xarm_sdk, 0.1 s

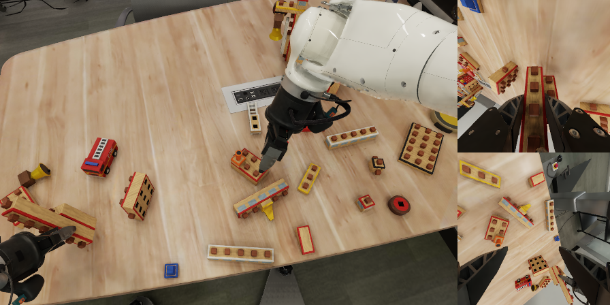R 457 -193 225, -21 37 -91, -82 43 36, 88. L 430 266 110, 54 -37 -76, 1 90 -43, 31. Camera 171 -46 744, 50 -12 -86, -24 -97 0
right.set_servo_cartesian([457.2, -193.3, 224.6, 158.1, 12.2, -122.6])
right.set_gripper_position(831)
left.set_servo_cartesian([429.9, 266.4, 109.8, -150.3, 29.3, -165.3])
left.set_gripper_position(296)

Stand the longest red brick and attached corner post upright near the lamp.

right.set_servo_cartesian([457.2, -193.5, 224.6, 158.2, 12.2, -122.7])
right.set_gripper_position(832)
left.set_servo_cartesian([412.9, 259.8, 108.3, -162.7, 38.2, -180.7])
left.set_gripper_position(0)
